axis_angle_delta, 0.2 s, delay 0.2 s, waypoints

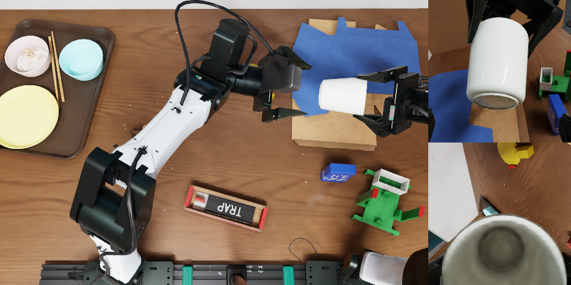R 338 -232 268, 47 65 -60, -75 -6 -66, 75. L 350 -118 269, -6 -96 -26, -97 12 -21, 89. Camera 18 52 908, 33 1 -94, 0 -100 -1

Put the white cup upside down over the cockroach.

right position: 0.0 0.0 0.0; rotation: 0.47 0.66 -0.58 0.1; gripper: 5.9
left position: -0.1 -2.5 -0.9; rotation: -0.36 -0.83 0.43 1.8; gripper: 9.0
